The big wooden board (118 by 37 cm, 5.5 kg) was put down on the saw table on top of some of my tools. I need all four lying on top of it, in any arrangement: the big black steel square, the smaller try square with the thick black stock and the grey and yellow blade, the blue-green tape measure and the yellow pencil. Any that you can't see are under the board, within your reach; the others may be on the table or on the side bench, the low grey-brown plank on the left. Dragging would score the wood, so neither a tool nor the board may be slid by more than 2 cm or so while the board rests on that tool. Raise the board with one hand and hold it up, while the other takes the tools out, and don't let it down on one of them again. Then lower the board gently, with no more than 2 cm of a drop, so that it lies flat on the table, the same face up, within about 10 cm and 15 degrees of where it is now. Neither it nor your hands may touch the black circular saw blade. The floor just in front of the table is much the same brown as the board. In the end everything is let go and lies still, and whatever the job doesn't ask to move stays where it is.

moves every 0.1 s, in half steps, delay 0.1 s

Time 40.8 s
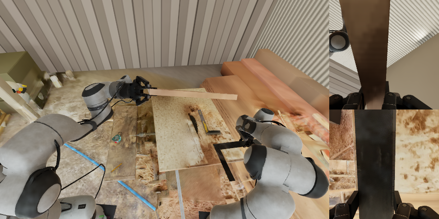C548 R654739379500600494485506599052e598618291 L491596362588471463501423564025e399610273

R500504516 L467372546497494474490
R501504512 L467372546497494474490
R501502508 L467372546497494474490
L467372546497494474490
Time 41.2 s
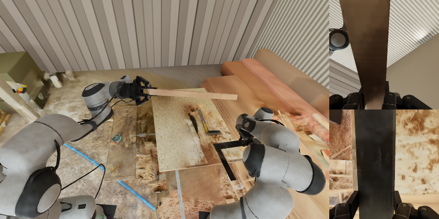C548 R654739381499600494483506598052e599619293 L491596362588471463501423564025e399610273

L467372546497494474490
R500498496 L467372546497494474490
R500498496 L467372546497494474490
R500498496 L467372546497494474490
R498498496 L467372546497494474490
R498498496 L467372546497494474490
R496498497 L467372546497494474490
R496498497 L467372546497494474490
R496498497 L468380550497492476490
R496498497 L468390552497490476490
R498498496 L469402540499490476490
R498498496 L469414530501492476490
R498498496 L473432511503492477490
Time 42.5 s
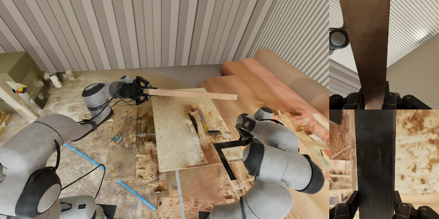C548 R654740382499600494483506598052e599620294 L491596362588471463501423563025e399610273

R498498496 L475450495505492477490
R498498496 L480466482508490479490
L483474472510490479490
L484480468512490480490
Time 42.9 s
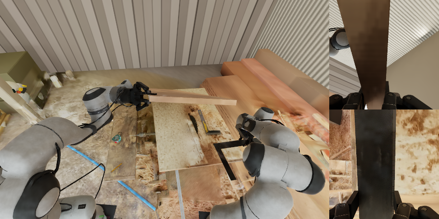C548 R654739381498600494483506598052e599619293 L491602357587470461500421561025e399610270

L486482465512492480490
L486482465512492480490
L486480467512492480490
L486478469512494480490
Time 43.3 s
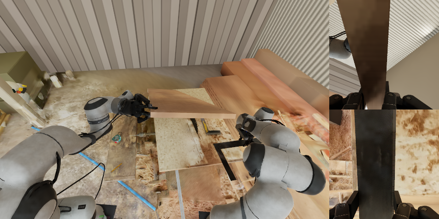C548 R654739381498600494483506598052e599619293 L492613349587472460500418558025e400610264

L486478469512494480490
L484478472512494480490
L484476472512496478490
L487476473512496478490
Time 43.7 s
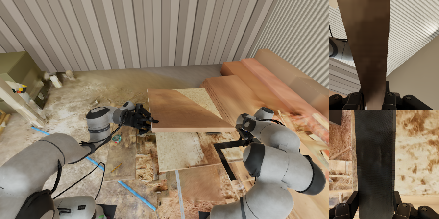C548 R654739381498600494483506598052e599619293 L493627339588475459501415553025e401611259

L487476473512496478490
L489476475512496478490
L489476475511498476490
L489476477511498476490
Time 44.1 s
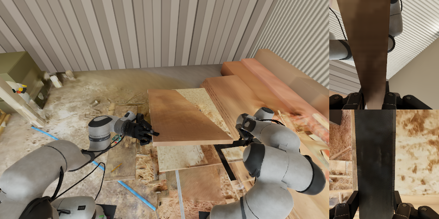C548 R654739381498600494483506598052e599619293 L494640331588477458501412548025e402611256

L491476479511498476490
L493476479511500476490
L498478480511500476490
L500480480511500476490
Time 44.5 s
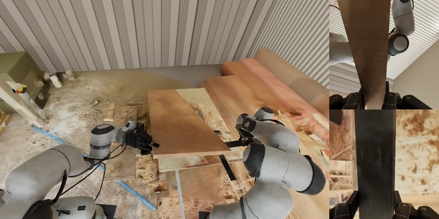C548 R654739381498600494483506598052e599619293 L495654324588480457500410544025e402611255

L500480482511500476490
L500480484511502474490
L502482484509502475490
L502482486509502473490
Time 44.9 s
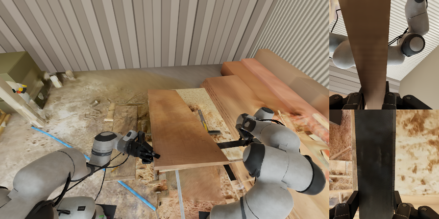C548 R654739381498600494483506598052e599619293 L496668317588483456502408539025e403611256

L504484485509502473490
L507486487509504471490
L508488487507504471490
L508490487507504471490
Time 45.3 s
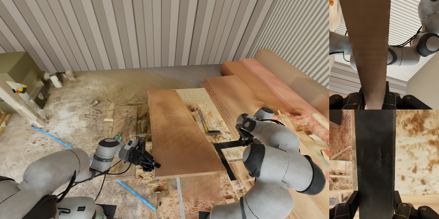C548 R654739381498600494483506598052e599619293 L496683311589487456503406534025e403611261

L511492489506504469490
L511492489504504469490
L513494490504504469490
L515496490504504467490
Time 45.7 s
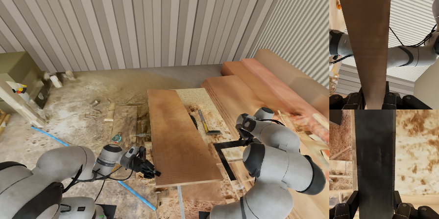C548 R654739381498600494483506598052e599619293 L497698306589491455504404528025e403610271

L515498490502504468490
L517500490502504468490
L517500490502504468490
L519500488502504468490
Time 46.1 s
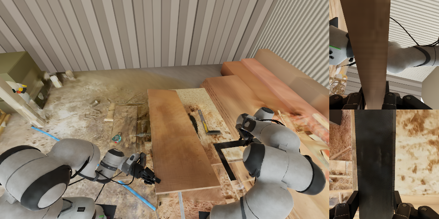C548 R654739381498600494483506598052e599619293 L497713302589495455506403523025e403612285

L523500487502504466490
L525500487500504466490
L524500485500504464490
L524498485500504464490
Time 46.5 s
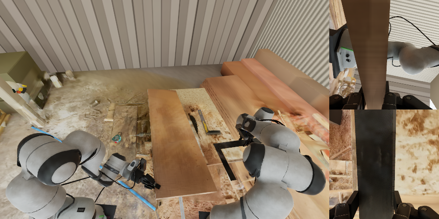C548 R654739381499600494483506598052e599619293 L496728299590499456508402517025e403617300

L522496485500504464490
L524492485499504462490
L525486487497504462490
L525478487497504460490
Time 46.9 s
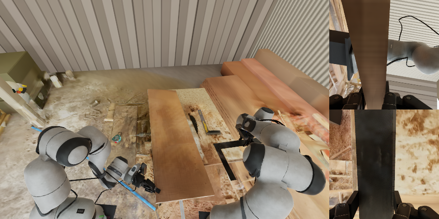C548 R654739381499600494483506598052e599619293 L496742297590501456508401513025e403626316

L525472487497504458490
L525462489495504458490
L525456489495504460490
L525446491493504461490
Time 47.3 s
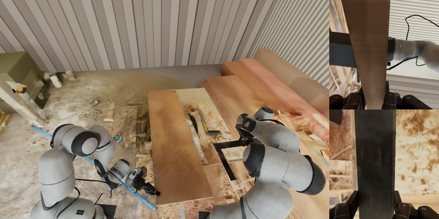C548 R654739381499600494483506598052e599619293 L496753295590500456505401509025e405636327

L525438491493504463490
L523428493493504463490
L523420493492504465490
L521414493492504465490
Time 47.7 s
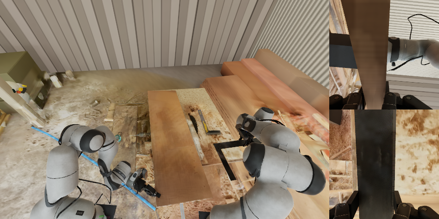C548 R654739381499600494483506598052e599619293 L497759295590499456502400508025e406643333

L519410494492504467490
L514424496495504472490
L508440497495504478490
L504458500498504484490
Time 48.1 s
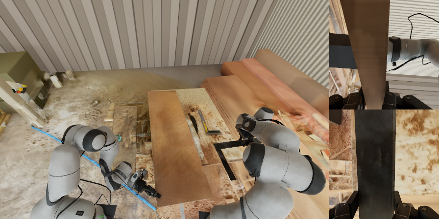C548 R654739381499600494483506598052e599619293 L498761294590497456501400507025e406647335

L500474500499502490490
L498488502501502494490
L492510503504502500490
L492510503
L492510503
L494510503504502500540
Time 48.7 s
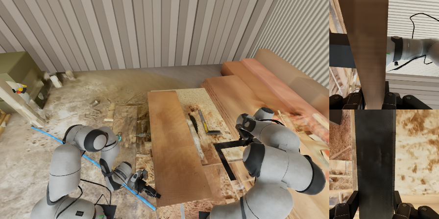C548 R654739381499600494483506598052e599619293 L497763294589498455502400507025e407648336

L494510503504502500540
L494510503504502500540
L496506498502502500540
L499502494500502500540
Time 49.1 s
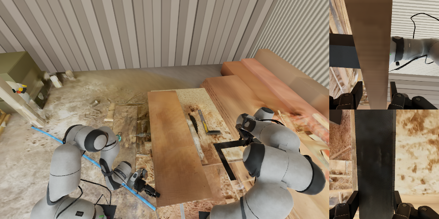C548 R654739381499600494483506598052e599619293 L496763295589499455502400506043e407648336

L503502494500502500535
L503502494500500500526
L503502496500500500517
L502502498500500500507
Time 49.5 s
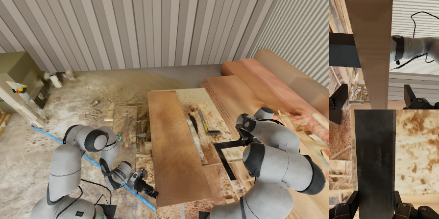C548 R654739381499600494483506598052e599619293 L496764295589499454502400505081e407648336

hold
hold
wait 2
R480502504500508500490 L485500510
R463504511500516498490 L466500518
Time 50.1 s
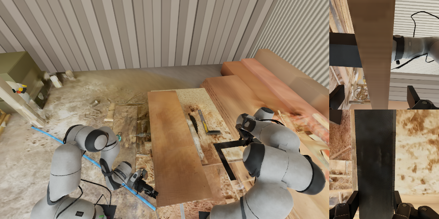C548 R654739381499600494484506598052e599619293 L496764295589499454502400505088e407648336

R424510521500532498490 L428500539
R390514527500544498490 L395500561
R355520534500558496490 L373494596505496511500
R333524534500568496490 L366486623513498525500
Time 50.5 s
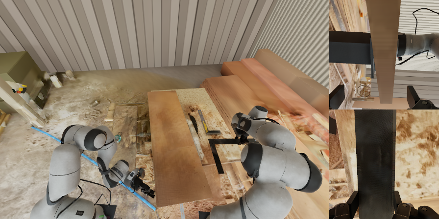C548 R644740386499600494500506600052e596619294 L487767299588501453503400503088e403647336

R325524533500574496490 L370478641523500538500
R324522531500576496490 L377472648530504547500
R328522531500576496490 L383470647535506552500
R333522532502578496490 L385470645535504556500
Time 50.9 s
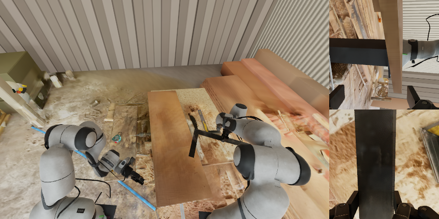C548 R617743393499600493537507593052e590619296 L468768319586521454518402491088e396637329

R333524534502578496490 L384474643535504556500
R333526536500580496490 L384480641535502556500
R333526538500580498490 L384484639535502554500
R332526544500580498490 L386486639535502554500
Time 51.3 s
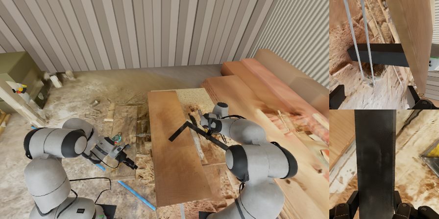C548 R591746398500600494570505571052e583621299 L450767343575552459544415471088e395625316

R333526550500580498490 L386488639533502552500
R333526552500580498490 L386490639533502552500
R353530548500574498490 L386490639533500552500
R370534542498568500490 L384492641533500552500
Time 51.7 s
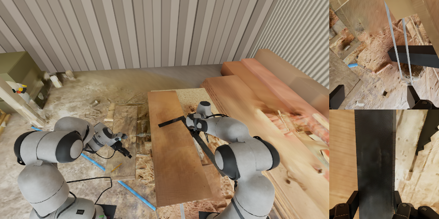C548 R565750405500600495592502539052e575625304 L433767365555578470563438453088e395621310

R411554527498546500490 L384492639532500550500
R446570517496528502490 L384492641532498550500
R475572509496514502490 L384496641532498550500
R491568505498508502490 L382502641532498550500
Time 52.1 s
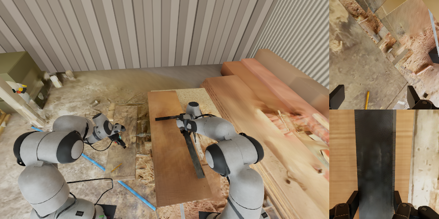C548 R551757409500600495599501517052e569630310 L416765388531594487574468442088e396621310

R496552502 L386508639532498550500
R494538501 L386514637530498549500
R494526501 L403530612525498539500
R492518499 L418546592518496532500
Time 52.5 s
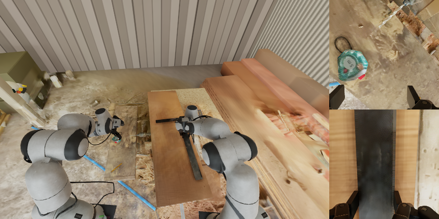C548 R551766409501600494599500515052e568634314 L399765409506600506577499436088e398624314

R492510499 L444564557508494519500
R492506499 L461576531503494512500
R492502499500502504523 L474570515499494506500
R492502499500502504523 L479560507498494504500
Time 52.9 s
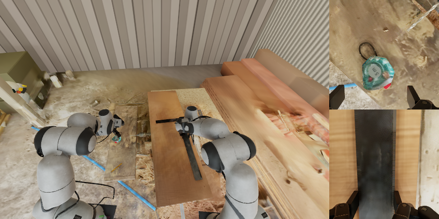C548 R551767409501600494599500515052e567635314 L393772418496599513576511436088e401630322

R494502497500502504523 L482536504498494502500
R493504495498502504517 L486518502498492500500
R497508488498500504508 L488506501498492500500
R501510488 L488502499498492500500
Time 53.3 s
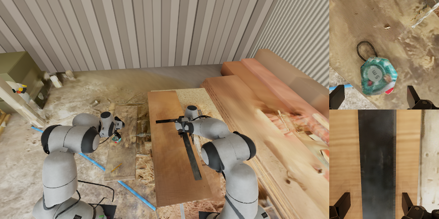C548 R550766411499600495599502514075e567635314 L392778419495599513576512436088e402634326

R503510488 L488502497498492500500
R503508490 L487502495498492500500
R503506492 L487504495498494500500
R502502496 L489502495
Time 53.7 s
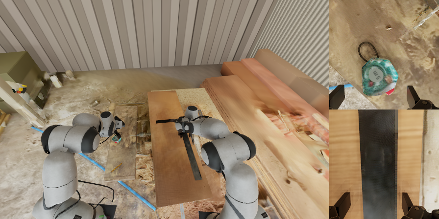C548 R550767409498600494599502514075e567635314 L392778419495599513577512437088e402634326

L493502495
L498500496
hold
hold
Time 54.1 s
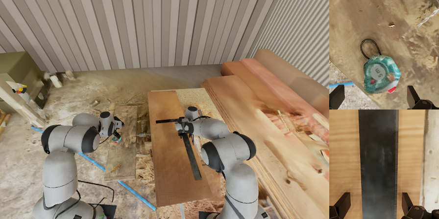C548 R550768409498600495599503515075e567635314 L390779419494599512578512438088e402634326

hold
hold
hold
R500478500 L507512509
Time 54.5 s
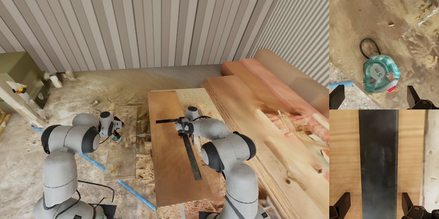C548 R550768409498600495599503515075e567635314 L390779418494599512578512438088e402634326

R502458500 L514524518
R508428501 L522542532
R518404498 L527558541
R557414505496470498500 L525564537
